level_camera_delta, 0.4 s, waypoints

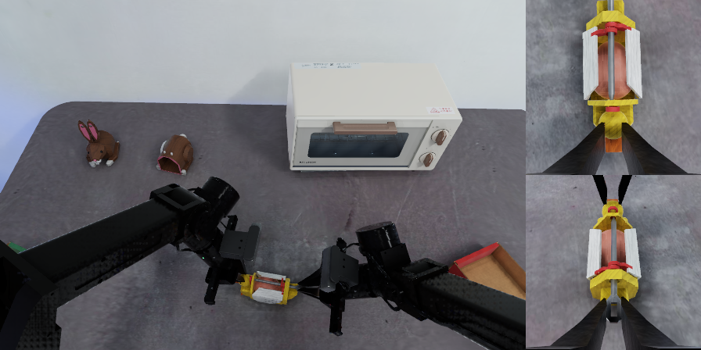R 83 682 260, -76 64 15, 19 0 98, 11. L -39 679 283, 41 91 -8, -21 0 -98, 15. Camera 739, 1 79 62, 100 -1 0

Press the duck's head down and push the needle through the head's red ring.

R500500500500500499489 L502510500500499500499
